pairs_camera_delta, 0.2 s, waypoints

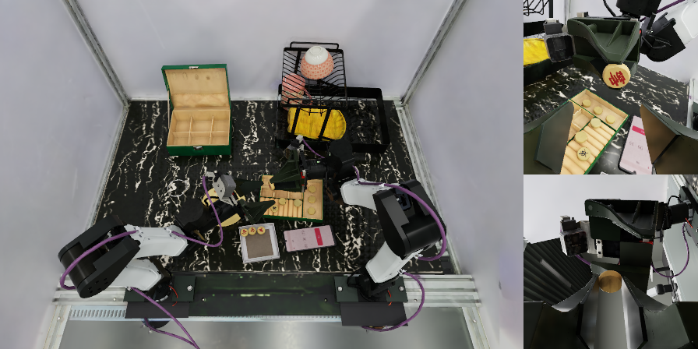R 35 22 820, -99 10 -5, 4 70 72, 25. L 7 49 838, 85 -53 7, 45 64 -62, 72. Camera 950, -1 -51 -86

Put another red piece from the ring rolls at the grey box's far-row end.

R: position x=-1 y=-2 z=-1 rotation rx=+0.5 ry=-0.3 rz=-0.1 grip=-10 | L: position x=+6 y=-22 z=-30 rotation rx=+3.5 ry=+5.3 rz=-4.2 grip=+1
